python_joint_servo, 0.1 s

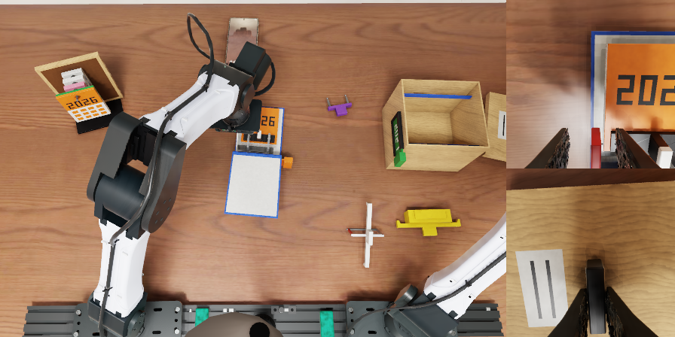R joints -42 134 109 -51 -8 -28, 393 -581 55, 26 -7 -96, -24 -97 1, 12. L joints -29 124 92 -47 -4 -22, 404 54 49, 18 -1 -98, -9 -100 -1, 31. Camera 3 20 883, 34 0 -94, 0 -100 0
right.servo_j([-0.732, 2.338, 1.897, -0.890, -0.145, -0.484])
right.gripper.move(0.012)
left.servo_j([-0.512, 2.161, 1.600, -0.824, -0.077, -0.392])
left.gripper.move(0.031)

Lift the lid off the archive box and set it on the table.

right.servo_j([-0.727, 2.374, 1.892, -0.870, -0.149, -0.486])
right.gripper.move(0.000)
left.gripper.move(0.030)
